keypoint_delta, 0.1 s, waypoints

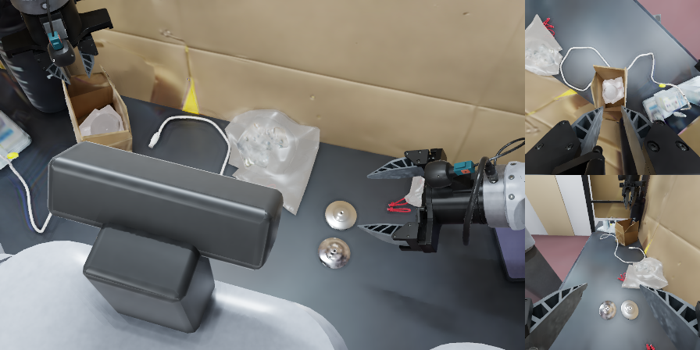R 148 678 331, -83 50 22, 26 0 97, 77. L -275 642 524, 0 100 0, -92 0 -39, 27. Camera 857, 0 88 48, 100 0 0

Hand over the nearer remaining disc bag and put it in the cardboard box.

done
